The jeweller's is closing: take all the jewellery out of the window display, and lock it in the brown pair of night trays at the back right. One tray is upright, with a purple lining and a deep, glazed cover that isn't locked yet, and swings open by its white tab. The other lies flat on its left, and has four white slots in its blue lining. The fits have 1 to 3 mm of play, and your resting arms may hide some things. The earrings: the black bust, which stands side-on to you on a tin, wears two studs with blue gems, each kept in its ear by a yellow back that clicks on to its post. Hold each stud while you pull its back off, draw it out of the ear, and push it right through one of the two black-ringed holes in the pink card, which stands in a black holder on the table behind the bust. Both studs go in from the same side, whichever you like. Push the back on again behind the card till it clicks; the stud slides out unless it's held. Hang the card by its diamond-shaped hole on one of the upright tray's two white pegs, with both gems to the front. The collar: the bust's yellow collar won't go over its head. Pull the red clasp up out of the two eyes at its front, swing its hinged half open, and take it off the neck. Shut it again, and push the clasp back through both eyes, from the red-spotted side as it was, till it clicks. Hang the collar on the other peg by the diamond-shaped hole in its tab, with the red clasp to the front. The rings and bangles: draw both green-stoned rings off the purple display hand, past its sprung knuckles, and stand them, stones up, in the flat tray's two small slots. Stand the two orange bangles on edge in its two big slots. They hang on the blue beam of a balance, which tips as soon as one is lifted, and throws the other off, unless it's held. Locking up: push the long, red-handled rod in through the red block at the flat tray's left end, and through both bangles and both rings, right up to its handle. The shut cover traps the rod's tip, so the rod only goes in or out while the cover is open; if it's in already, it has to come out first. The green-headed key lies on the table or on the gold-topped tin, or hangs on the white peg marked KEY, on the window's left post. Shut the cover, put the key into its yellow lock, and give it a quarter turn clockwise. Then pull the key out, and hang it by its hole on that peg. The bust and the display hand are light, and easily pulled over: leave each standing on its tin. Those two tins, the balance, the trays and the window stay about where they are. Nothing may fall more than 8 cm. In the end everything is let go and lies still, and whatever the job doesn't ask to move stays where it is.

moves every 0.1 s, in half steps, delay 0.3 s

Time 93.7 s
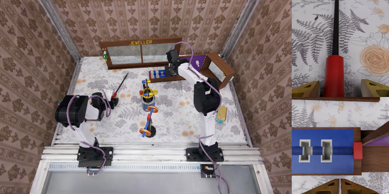C560 R534714422497586551600498509000 L437735391532552579592500462040

L502510495
L501510493
L502508495
L502508495
L502508495
L502508495
L502508495
L502508495
L502508495
L502508495
L500506496
L500504496
L498504496
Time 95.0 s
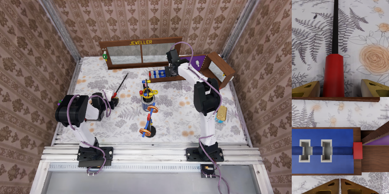C560 R534714422497586551600498509000 L437736391533553578592500462040

L498504496
L498504496
L498504496
L498504496
L498504496
L498504496
L498504496
L498504496
L498504496
R496490495504496503537 L498494496496500500515
R491480491504492505537 L498486496496500500515
R480450477514478511523 L496460497498500501507
R471420463523466515500 L496434502
R466396459529460519500 L489426501497502508500
R461374470537460522500 L482432500491504513500
